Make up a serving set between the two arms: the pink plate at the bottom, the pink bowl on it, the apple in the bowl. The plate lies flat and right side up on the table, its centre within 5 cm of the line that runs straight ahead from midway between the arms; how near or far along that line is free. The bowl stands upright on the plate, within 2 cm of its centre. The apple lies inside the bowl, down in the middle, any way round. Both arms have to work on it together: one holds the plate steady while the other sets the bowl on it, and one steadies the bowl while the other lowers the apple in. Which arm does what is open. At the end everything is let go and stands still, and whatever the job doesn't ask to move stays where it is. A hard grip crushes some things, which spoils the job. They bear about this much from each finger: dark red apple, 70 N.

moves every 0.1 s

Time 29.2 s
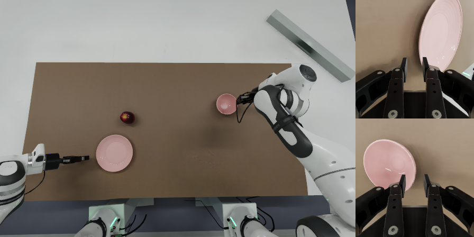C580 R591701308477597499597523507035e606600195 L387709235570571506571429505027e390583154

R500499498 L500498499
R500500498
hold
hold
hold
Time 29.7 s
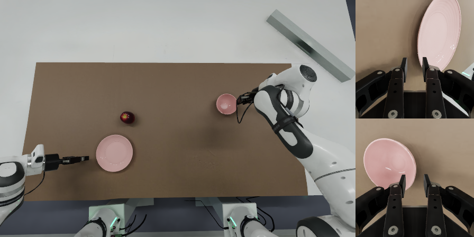C580 R591701307477597498597523507035e606600194 L387708234570571506571429504027e390583153

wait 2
R499508503 L504501507
R497516505 L509502513
R495525505 L516507516
R493531506 L519512517
R494527506 L515513513
R495524507 L514518509
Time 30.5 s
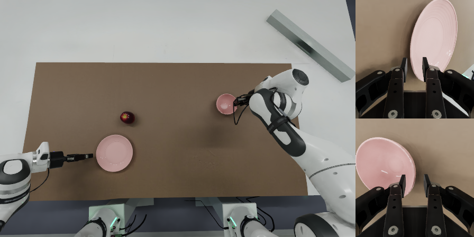C580 R589707307477597498597523507035e605601196 L392708237570571507571429504027e391583154

R496519507 L513521507
R496516506 L512522506
R496514506 L511521506
R496511505 L509520506
R497508506 L508519507
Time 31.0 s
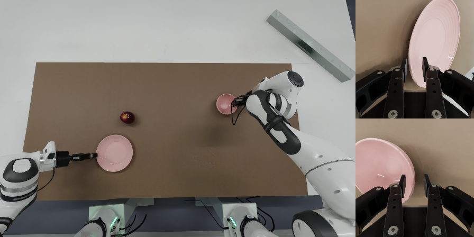C580 R589711307477597498597523507035e605602197 L396712238570571507571429506027e391583155

R497506506 L508518507
R497505506 L508518506
R497505506 L508519506
R497505506 L506517505
R498505506 L504515505
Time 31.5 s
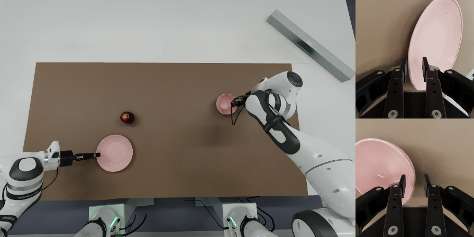C580 R588712307477597498597523507035e605603197 L398714238570571507570429507027e391584157

R498504505 L502513505
R499502505 L501512506
R500500505500500501466 L501511506501502500473
R500498504500500501466 L501510505500502500473
R500498502500500500467 L500507505500501500474
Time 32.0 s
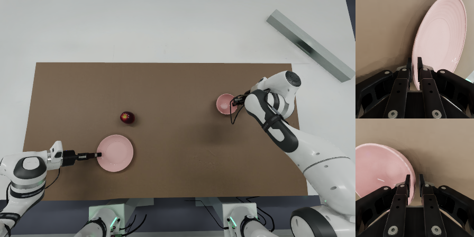C580 R588713309477597499597523507012e605604199 L399717238570571506571430506009e391584159

R501499500499500500483 L498503505500501500489
R501500498499500500494 L497500504500500500495
R501501497499500500494 L497500502500500500495
R501501497499500500494 L498500500500500500495
R501501497
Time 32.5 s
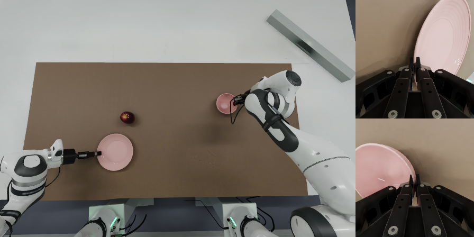C580 R588713309477597499597523507006e605604199 L399717240570571506571430505006e391585160

R501501497
R501501497
R501501498
R501501498
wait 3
R500490499 L508493500
R500479499 L517486502
R496466497 L531486506
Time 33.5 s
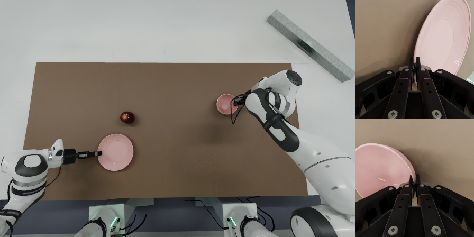C580 R588712308476597497597524507006e605603198 L400717240570571505571430504006e391585161

R492454496 L543486509
R489446494 L550486511
R480453487 L552487512
R471464481 L551488510500497501495
R464474476 L550488508500496501495
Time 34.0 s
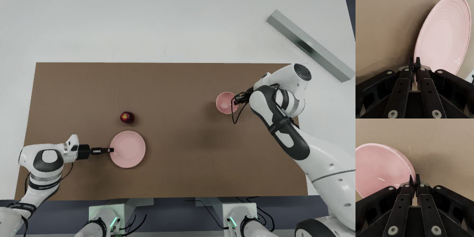C580 R583699307475597497597525509006e604599194 L416716244571570504570429503006e394585162

R471485478 L536489504500496501495
R470490475 L536490504500496501495
R470493474501503499494 L538490504500496501495
R465494473502503499494 L544490506499496501495
R472493478503503499494 L536491504499497501495
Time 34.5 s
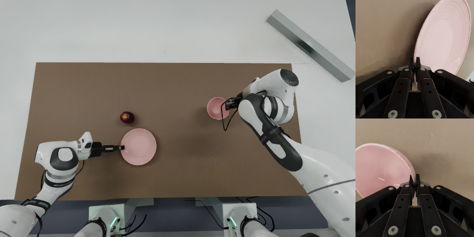C580 R569697298476597495596525509006e601595189 L432716248571571504570429503006e398585162

R470493477503504499494 L537491505499497501495
R469492476503504499494 L539491509500496500495
R464492474503504499494 L544491512500496500495
R472492479503504499494 L536492511500497500495
R470492478504504500494 L538493512499497501495
